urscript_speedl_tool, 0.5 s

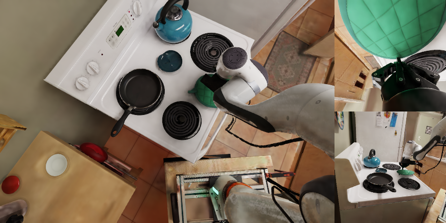R 290 729 355, 25 93 29, -74 -1 67, 0. Camera 749, 1 97 22, 100 -1 0

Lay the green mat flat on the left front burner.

speedl(in_tool([0.093, 0.004, -0.037, 0.00, 0.00, 0.00]), a=5)
rq_move(255)
